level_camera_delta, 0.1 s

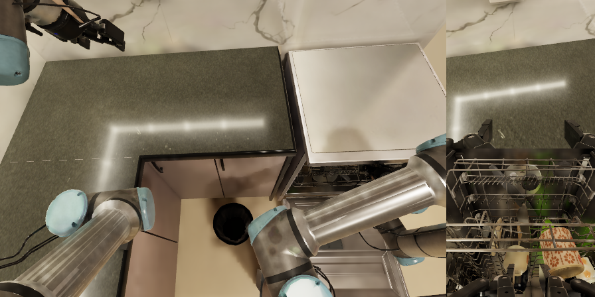R 559 999 402, -1 68 73, -100 0 -1, 34. L -316 382 481, 6 89 46, 99 1 -15, 88. Camera 1662, -6 89 44, 100 7 0

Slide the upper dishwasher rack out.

R500507508500500500466
